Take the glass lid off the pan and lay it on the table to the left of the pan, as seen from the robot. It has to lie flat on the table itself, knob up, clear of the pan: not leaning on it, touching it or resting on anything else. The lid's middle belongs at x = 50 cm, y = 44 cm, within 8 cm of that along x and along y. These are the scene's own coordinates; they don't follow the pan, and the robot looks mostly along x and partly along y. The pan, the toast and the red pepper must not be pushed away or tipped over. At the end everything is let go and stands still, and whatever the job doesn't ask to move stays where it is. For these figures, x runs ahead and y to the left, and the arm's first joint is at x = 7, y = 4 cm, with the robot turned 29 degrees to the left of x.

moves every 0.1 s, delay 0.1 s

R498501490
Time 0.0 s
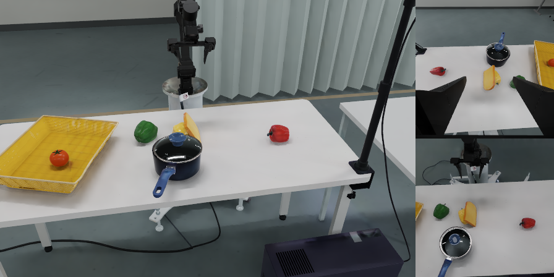C533 R489640588508565425401500489087

R497503480499501500500
R493507462499502500500
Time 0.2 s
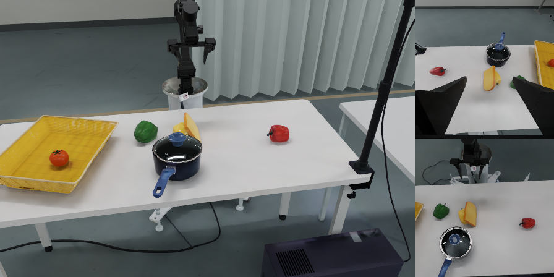C533 R488641585509565425401500489086

R491510450498503500500
R488513442498504500500
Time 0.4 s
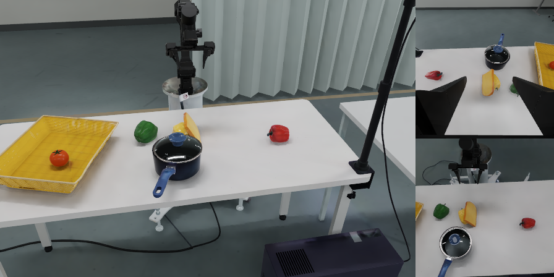C533 R487643577507565424400500491086

R489516440498503499500
R488519440498503499500
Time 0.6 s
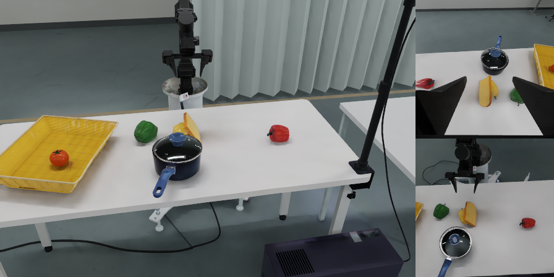C533 R484646565505564423400500493086

R488521440497503500500
R490524441497503500500
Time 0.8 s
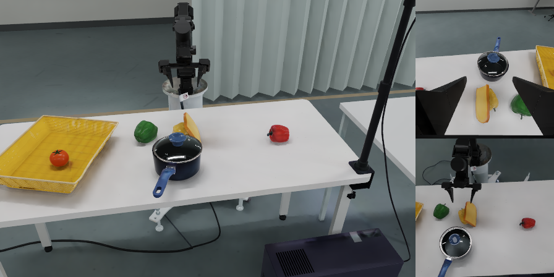C533 R482651553505563423400501495086

R490525442498503500500
R491526449498503500500
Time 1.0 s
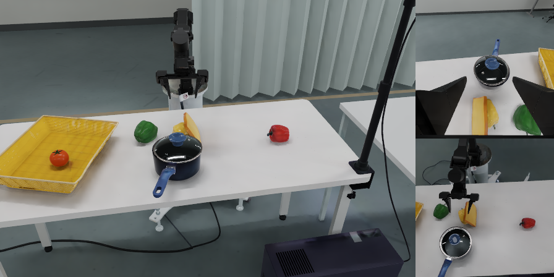C533 R480656542503562422400501497086

R493526455498503500500
R495522468
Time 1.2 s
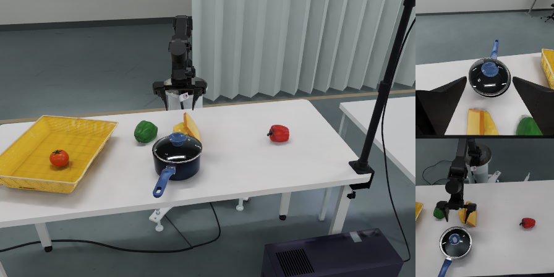C533 R478662532502561421400501498086

R497516478499502500500
R499508489
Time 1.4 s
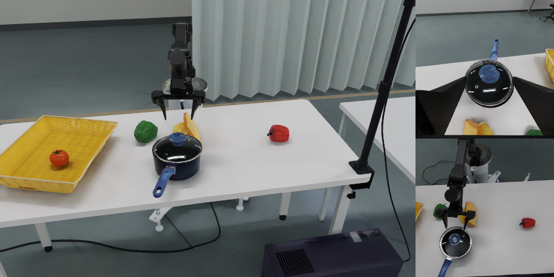C533 R478667526501561421400501500086

R499501496
hold
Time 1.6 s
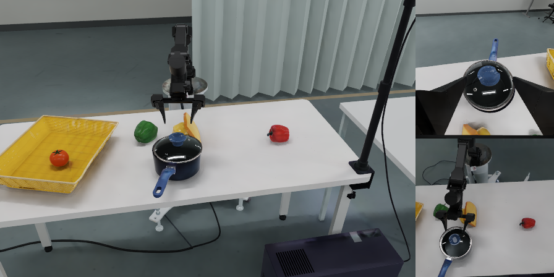C533 R477668524500561421400501500086

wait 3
R500505495
R500510490
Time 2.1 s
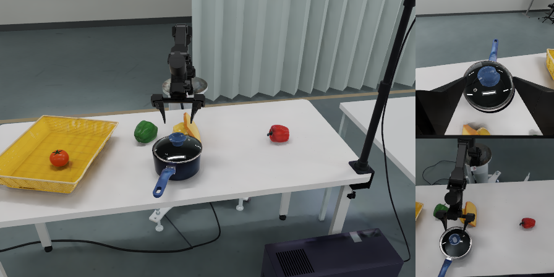C533 R477668524500561421400501501086

R499516487
R500517486500501499500
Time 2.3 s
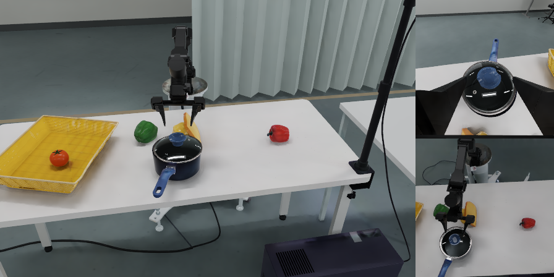C533 R477671522500561420400501501086

R500515488
R500513489
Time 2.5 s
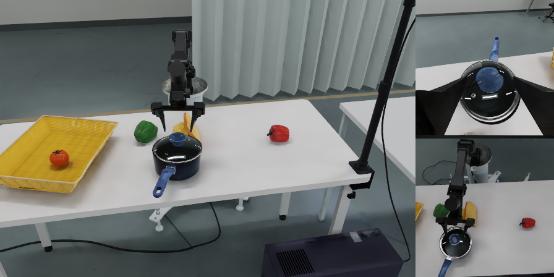C533 R477674519500561421400501501086

R499511490
R499509491
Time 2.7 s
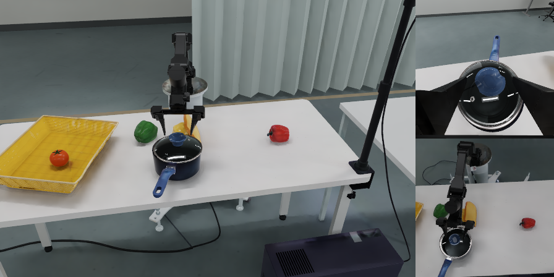C533 R477677517500561421400502502086

R500508493
R500507494
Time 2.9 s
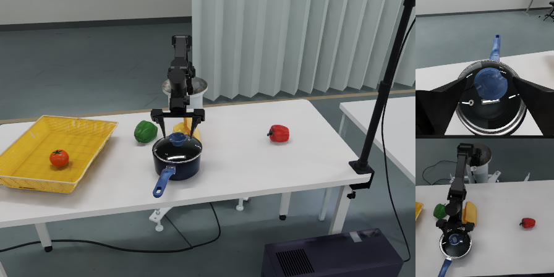C533 R477678516500561421400502502086

R500504497499500500495
R499502499500500500495
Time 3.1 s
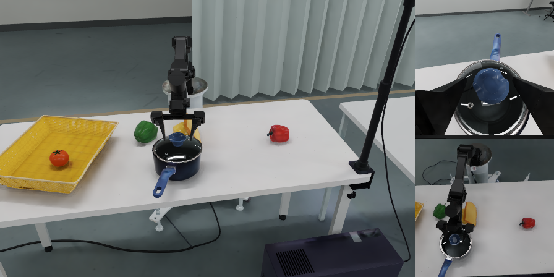C533 R477680515500561420400502502085

R500502500500500500490
R500499500500500500490
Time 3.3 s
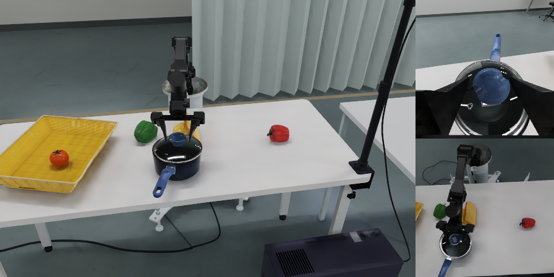C533 R477680514500560420400502502077

R498501500500500500490
R499500500500500500490
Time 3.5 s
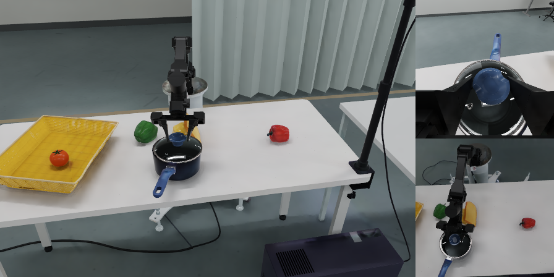C533 R477680514500560420400502502064

R500494500500500501490
R500488500500500501490
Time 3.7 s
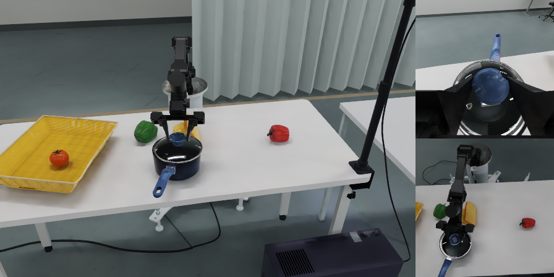C533 R477680514500561420400502502060

R500479500500500500490
R499471499499500500495
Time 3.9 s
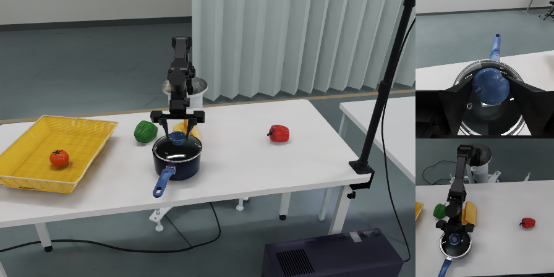C533 R477678515499561421400501502059

R499472499499500500490
R500476500499500500495
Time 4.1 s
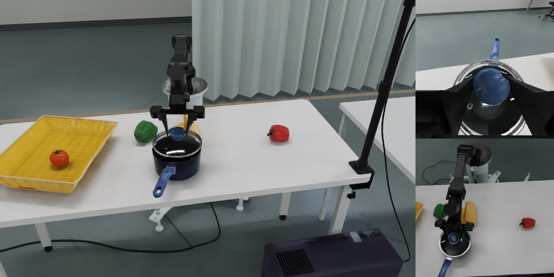C533 R477674514499561421400501502058

R500487500500500500495
R500494500500500500495
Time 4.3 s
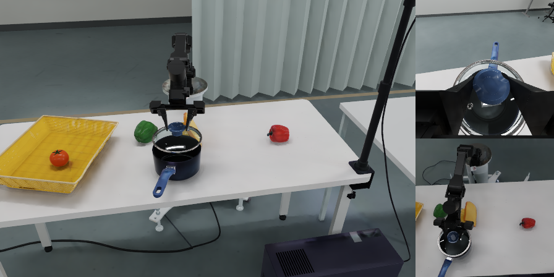C533 R477669514499561421400501502058

R499498499499500500505
hold
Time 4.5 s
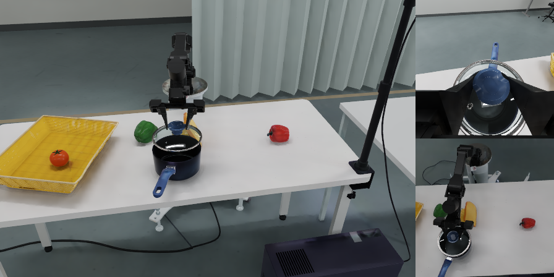C533 R477668514499561421400501502059

hold
R500498500
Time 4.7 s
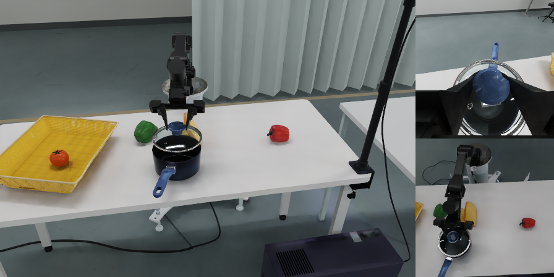C533 R477669514499561421400501502059

R500498500
hold
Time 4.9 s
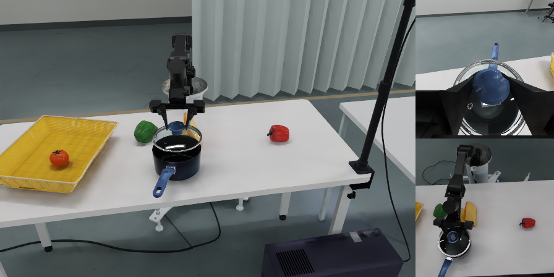C533 R477669514499561421400501502059

hold
hold
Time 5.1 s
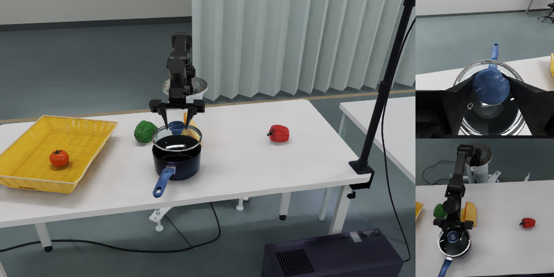C533 R477668514499561421400501502059

hold
R509499504500498500500
R517498508500497500500
R534497515500494500500
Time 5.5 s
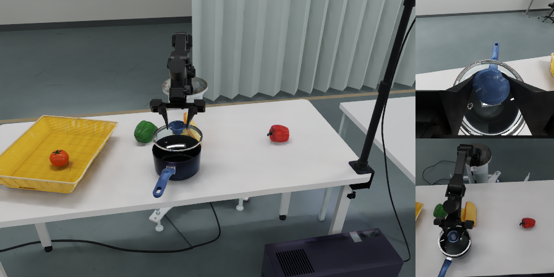C533 R479668515500561421400501501059

R545498521500492500500
R555499525500489500500
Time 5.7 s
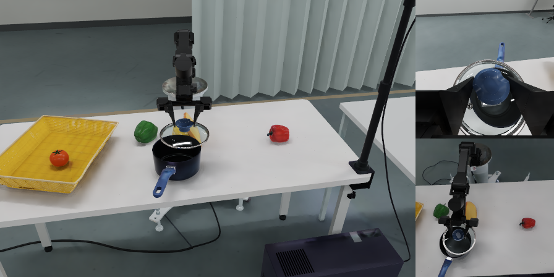C533 R486667519504561421400501496059

R557500527500489500500
R558501527500488500500
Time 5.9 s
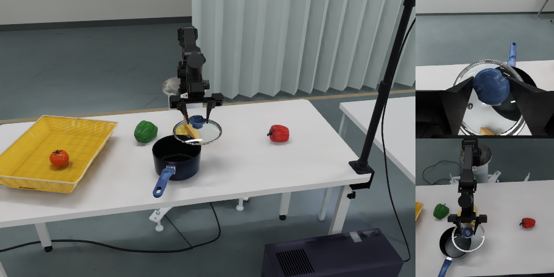C533 R498667524510561421401501488059

R559503527500488500500
R556514526500488500500
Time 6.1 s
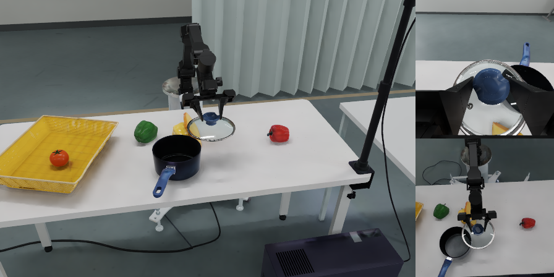C533 R510667529517561422402501480059

R554523526500489500500
R543538520500491500500
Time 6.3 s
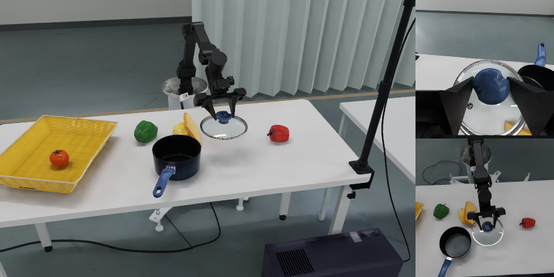C533 R521670534523561424404501472059

R534548516500493500500
R520548510500496500500
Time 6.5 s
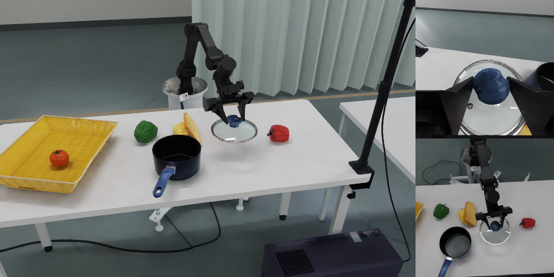C533 R530678539528560425406501466059

R512543506501498500500
R505534502
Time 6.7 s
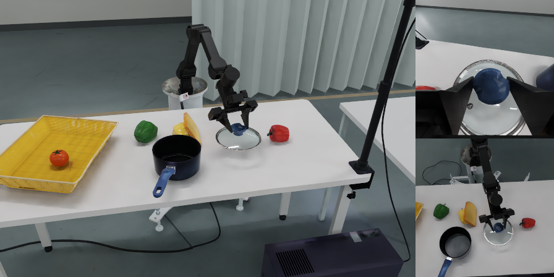C533 R534687541530561426407501463059

R501529501
R501522500
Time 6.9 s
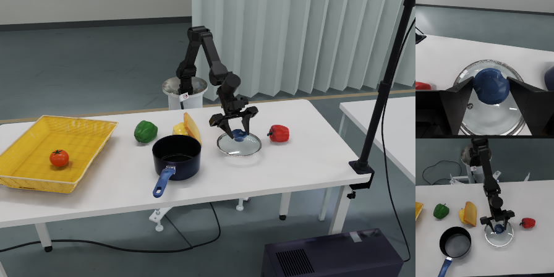C533 R534694541530561427407501463059

R500517500
R500513500
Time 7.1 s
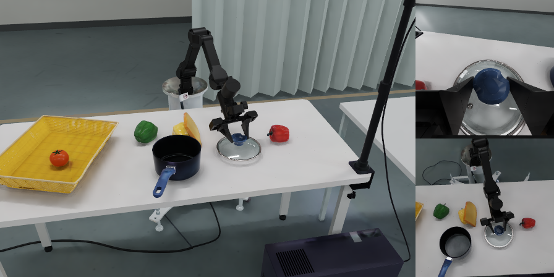C533 R534698541530561427407501463059

R500512500
R500507500
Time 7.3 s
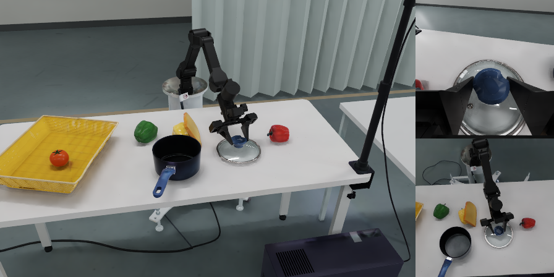C533 R534700541530561427407501463059

R500503500
hold
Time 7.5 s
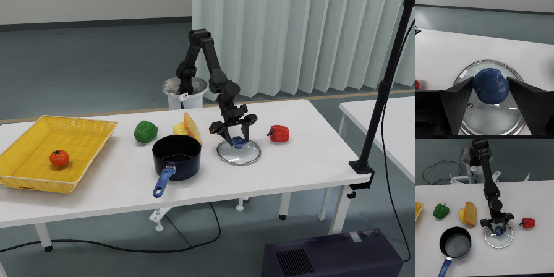C533 R534701541530560426407501463059

hold
R500500501500500500527
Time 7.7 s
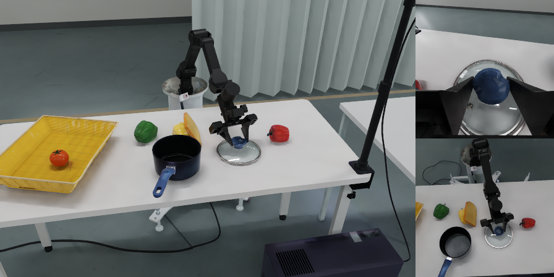C533 R534701541530560426407501463059

R500498501500500500527
R499498500500500500518
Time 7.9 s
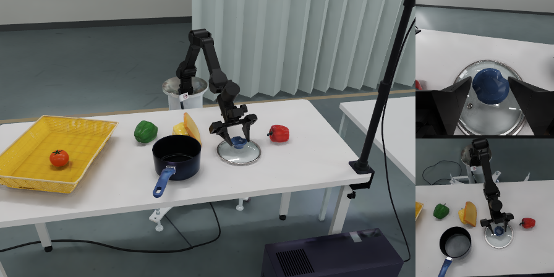C533 R534701541530560426407501463068

R499499500
R498494503
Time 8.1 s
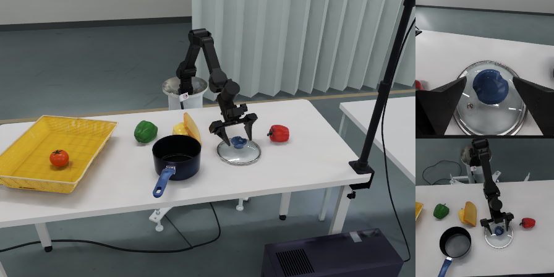C533 R534700541530560426407501463086

R497486506
R495475512
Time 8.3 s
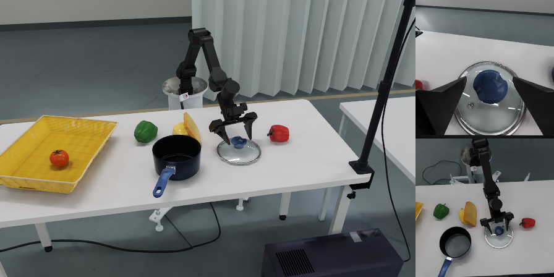C533 R534698541530560426407501463086

R493468516
R492462519
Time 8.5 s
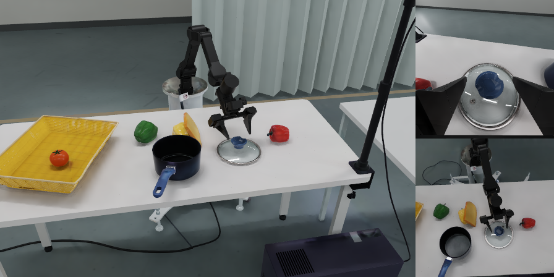C533 R533692544530560426407501463086

R490461520
R492470518
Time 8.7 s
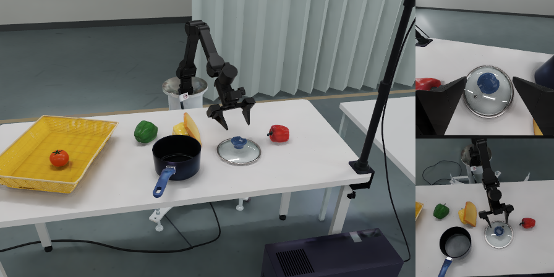C533 R531683547530560426407501463086

R494478513
R497490507
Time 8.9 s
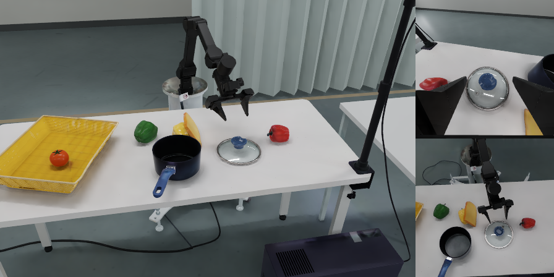C533 R530677551530559426407501463086

R499498502
R500502500
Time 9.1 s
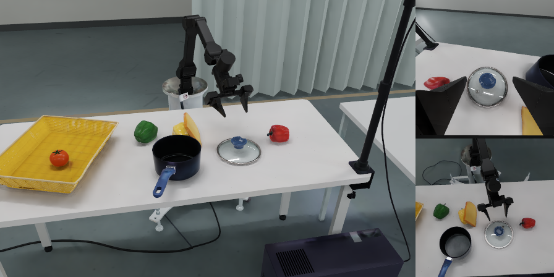C533 R530675552530560426407501463086

hold
hold
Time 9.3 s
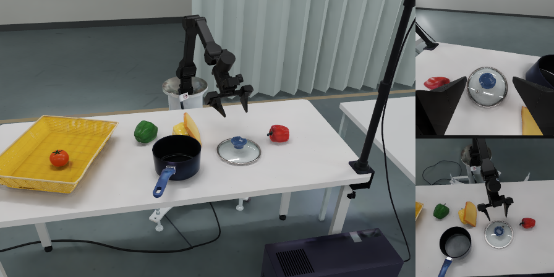C533 R530675552530560426407501463086

hold
hold
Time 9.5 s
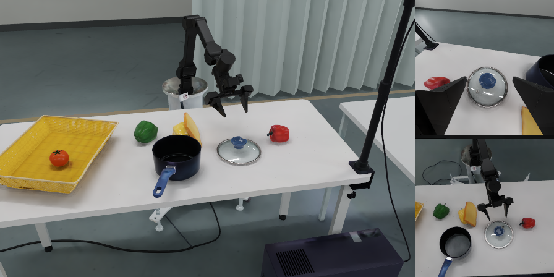C533 R530675552530560426407501463086

hold
hold
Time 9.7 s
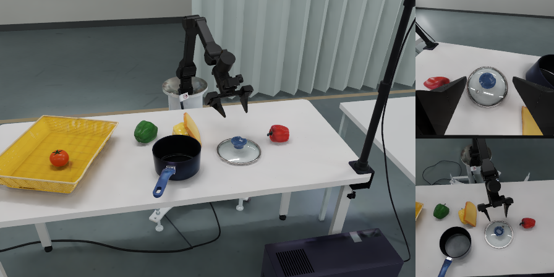C533 R530675552530560426407501463086

hold
hold
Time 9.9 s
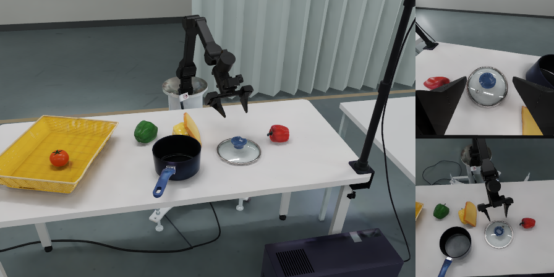C533 R530675552530560426407501463086

hold
hold
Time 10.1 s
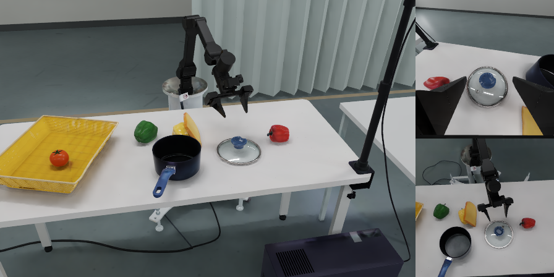C533 R530675552530560426407501463086

hold
hold
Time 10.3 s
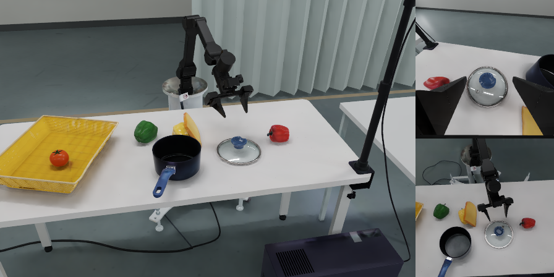C533 R530675552530560426407501463086

done
